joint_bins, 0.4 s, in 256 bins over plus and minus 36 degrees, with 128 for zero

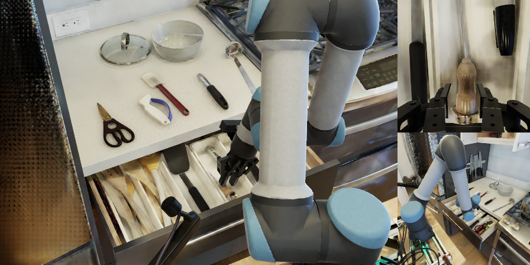R joints -207 -53 133 -160 -71 -28, 439 16 -102, 0 36 -93, -1 -93 -36, 28. Camera -374 508 982, 65 -32 -69, -44 -90 0

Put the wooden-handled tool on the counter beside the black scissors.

128 133 127 123 128 128 84
